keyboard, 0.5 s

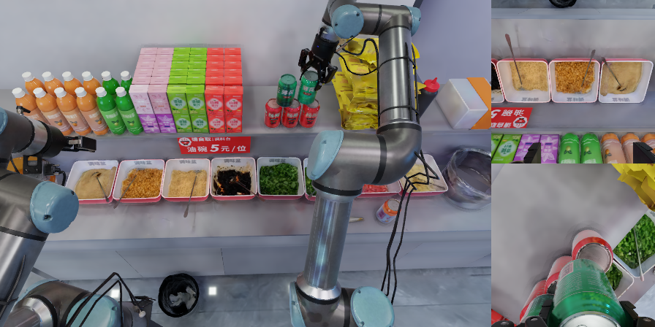R 240 699 837, -16 98 -13, 64 1 -77, 66. L -434 624 477, -1 87 50, -100 1 -5, 88. Camera 1170, 1 82 57, 100 -2 0

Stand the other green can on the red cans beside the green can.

R> a5 f10 x18
